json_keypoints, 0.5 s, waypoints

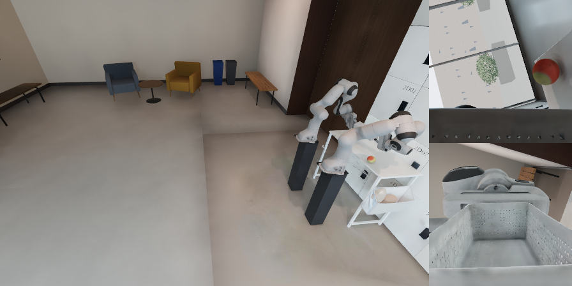R 453 -61 188, -24 97 -9, 28 -2 -96, 40. L 437 203 185, -12 -99 -7, 27 3 -96, 39. Camera -1235 -1528 1206, 7 83 -56, 100 -9 0
{"right": {"points": [481.8, -176.5, 198.9, 444.5, -60.0, 217.5, 461.1, -61.1, 159.4]}, "left": {"points": [450.9, 321.5, 192.8, 444.6, 203.6, 156.0, 428.5, 201.6, 213.1]}}

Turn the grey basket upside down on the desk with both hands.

{"right": {"points": [419.6, -173.3, 197.2, 436.9, -52.3, 217.1, 416.2, -55.4, 159.2]}, "left": {"points": [363.0, 259.9, 196.6, 388.6, 144.3, 160.5, 409.1, 146.9, 217.4]}}
